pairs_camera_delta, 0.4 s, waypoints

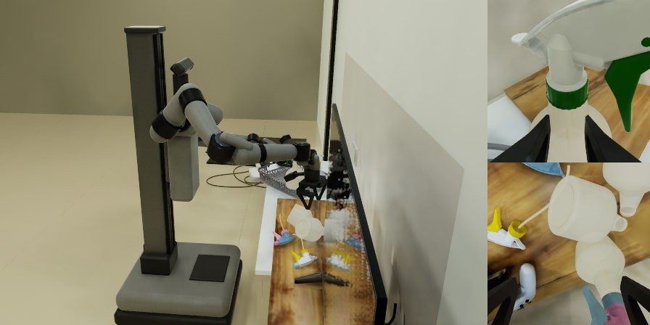R 259 147 1662, 9 94 33, 56 -32 77, 89. L 233 9 2085, 60 52 -61, -78 21 -59, 29. Base. Camera 892, 0 -94 -34

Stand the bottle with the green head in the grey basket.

R: position x=-37 y=+36 z=+29 rotation rx=-12.1 ry=-22.4 rz=-9.8 | L: position x=+20 y=-58 z=+140 rotation rx=+0.4 ry=-20.2 rz=-7.3 grip=-29
